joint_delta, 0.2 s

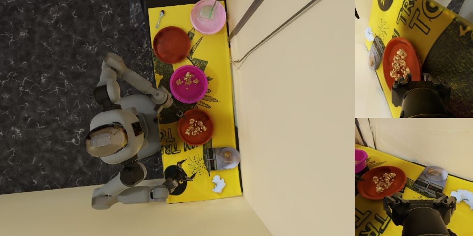R joints -121 72 71 135 19 -32 -38, 299 -342 130, 78 22 -59, 29 -96 3, 102. L joints 66 -53 10 -122 60 -7 55, 343 -29 28, 34 -59 -73, -37 63 -68, 36. Camera 324 30 1994, -1 -3 -100, 95 -32 0

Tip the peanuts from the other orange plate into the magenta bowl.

L494488507516508497496481
